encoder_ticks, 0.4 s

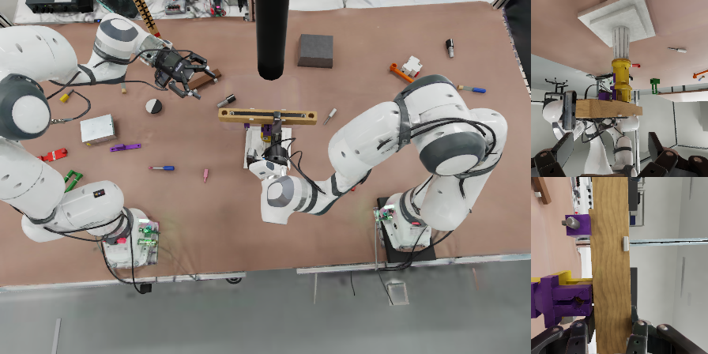R joints 50 22 40 -129 -95 76 58, 293 -52 279, 100 -10 0, 0 1 100, 39. L joints 20 13 -37 -121 -60 97 -48, 399 169 319, -49 -81 -32, 86 -51 -1, 84. Camera -177 11 1164, 29 -1 -96, -6 -100 0
2614,2302,2502,578,962,2908,2712,39,2274,2192,1630,674,1364,3148,1497,84

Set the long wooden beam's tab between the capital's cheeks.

2617,2304,2501,577,964,2902,2722,0,2274,2192,1630,674,1364,3148,1497,84
